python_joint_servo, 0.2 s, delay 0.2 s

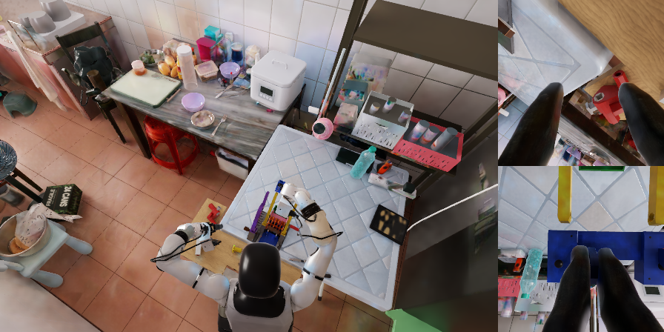R joints -127 -47 96 34 1 -34 78, 380 -117 269, 42 -17 -89, 39 92 1, 6. L joints -115 91 -134 -3 39 -27 -2, 286 198 86, 42 -36 -83, -15 88 -46, 46. Camera -139 36 1199, 57 3 -82, 8 -100 2
right.servo_j([-2.210, -0.819, 1.667, 0.586, 0.019, -0.586, 1.367])
right.gripper.move(0.006)
left.servo_j([-2.006, 1.595, -2.334, -0.061, 0.675, -0.478, -0.033])
left.gripper.move(0.046)

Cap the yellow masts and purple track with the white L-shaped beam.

right.gripper.move(0.000)
left.servo_j([-1.991, 1.505, -2.315, 0.129, 0.780, -0.617, -0.069])
left.gripper.move(0.047)
